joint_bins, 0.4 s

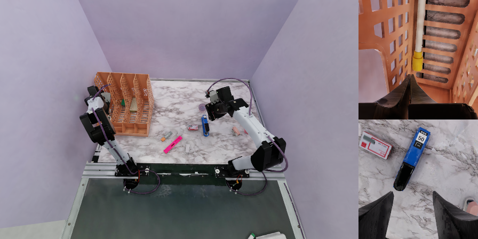R joints 21 79 72 -50 -5 -9, 298 -183 171, 45 26 -85, 51 -86 0, 51. L joints 29 108 80 -37 -3 31, 353 536 67, 34 26 -91, 3 -96 -26, 0. Camera -180 34 939, 50 -1 -86, 1 -100 2

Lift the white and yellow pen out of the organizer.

128 128 128 128 128 128 152 128 129 124 134 131 136 0
